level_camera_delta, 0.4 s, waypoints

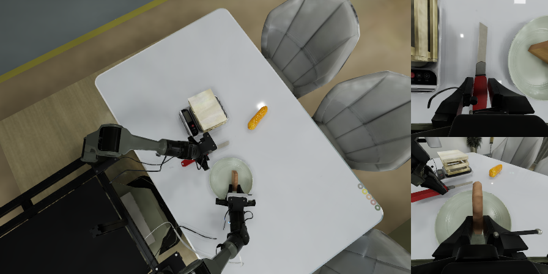R 122 1116 47, 2 53 85, 100 1 -3, 16. L -9 1130 196, 30 95 11, 43 -3 -90, 27. Camera 1165, 0 97 23, 100 0 0

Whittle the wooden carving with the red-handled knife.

R500500500500500500484 L495514501503503503473
